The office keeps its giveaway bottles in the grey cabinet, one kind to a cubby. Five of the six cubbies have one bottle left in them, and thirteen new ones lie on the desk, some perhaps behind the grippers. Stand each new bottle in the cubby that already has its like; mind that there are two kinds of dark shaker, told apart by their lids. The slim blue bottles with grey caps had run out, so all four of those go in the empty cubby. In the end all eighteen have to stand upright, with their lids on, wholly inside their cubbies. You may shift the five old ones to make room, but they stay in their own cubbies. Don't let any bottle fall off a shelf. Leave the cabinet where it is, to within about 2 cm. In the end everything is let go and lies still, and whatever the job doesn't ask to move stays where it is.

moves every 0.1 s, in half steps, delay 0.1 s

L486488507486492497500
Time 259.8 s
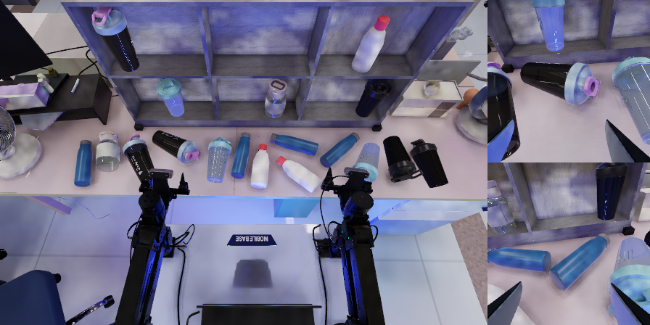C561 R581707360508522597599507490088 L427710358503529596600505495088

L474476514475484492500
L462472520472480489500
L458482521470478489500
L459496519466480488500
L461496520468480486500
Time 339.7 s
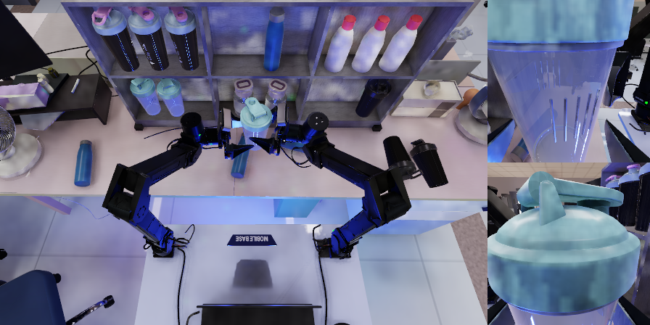C561 R498664375401492510510498599081 L501673374600500507507497400087

L517492506
L517492506
L516492504
L509492504
L503490505
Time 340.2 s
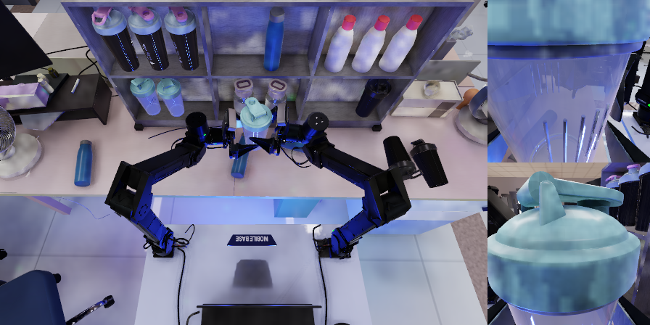C561 R498664375401492510510498599081 L504674374600500507507497400087

L501490504
L501492504
L501492504
L501492504
L501494502
L502496500
hold
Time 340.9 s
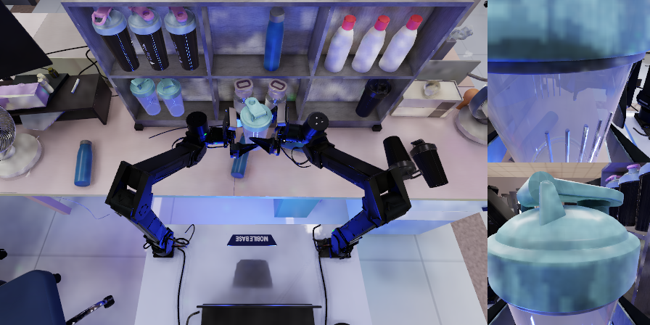C561 R498664375401492510510498599081 L505673375600500507507498400087

hold
hold
hold
L500500500500500500460
L500500500500500500460
L500500500500500500460
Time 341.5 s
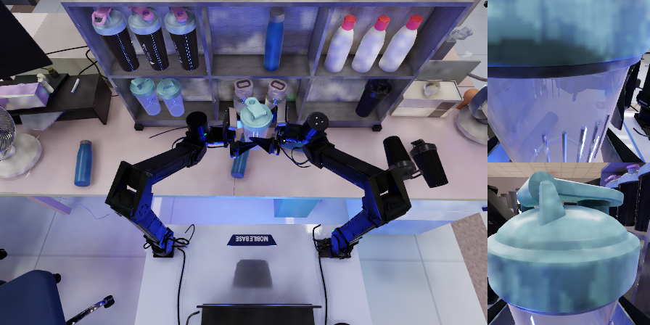C561 R498664375401492510511498599081 L505673374600499507507498400074

L500500502500500500460
L500500502500500500460
hold
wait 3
R499500498498498500514
R499500498498498500508
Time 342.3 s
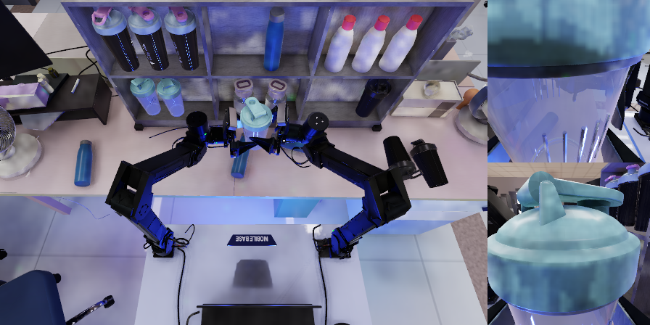C561 R498664375401492511511498599081 L505673375600499507507498400074

R499500498500498500507
R500504500
R500504500
R500506500
R500504500
R523506499 L488498497
R544508496 L476498496
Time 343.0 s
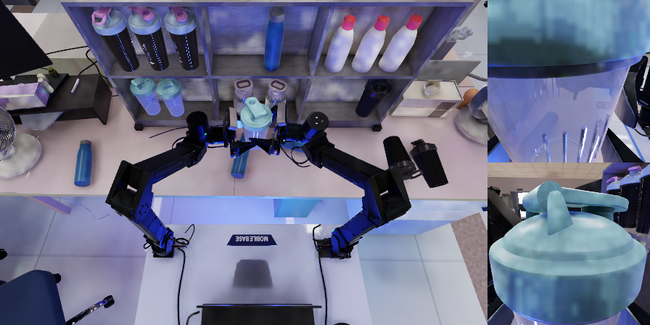C561 R498664374401492510510498600087 L505673375600500507507497400074

R557504495 L466498496
R555500492 L467500492
R549504493499502494500 L464504496500498500490
R544508496498502489500 L459506499500494500490
R534514502497502485500 L455512508502484500490
